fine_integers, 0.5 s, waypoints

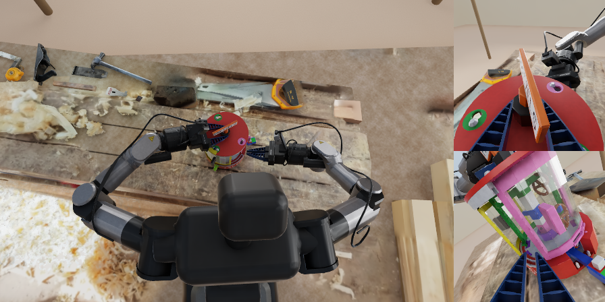R 347 -88 94, 14 98 -15, 84 -20 -51, 12. L 396 19 219, 24 -94 -24, -97 -24 0, 37. Camera -14 33 1271, 30 -2 -95, -5 -100 1
34720,-8820,9376,-16254,-7746,-8561,1194,39576,1936,21922,15850,-12394,12433,3656

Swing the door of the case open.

35964,-8821,7939,-16003,-6672,-5747,1266,39585,1940,21925,15837,-12390,12434,2542
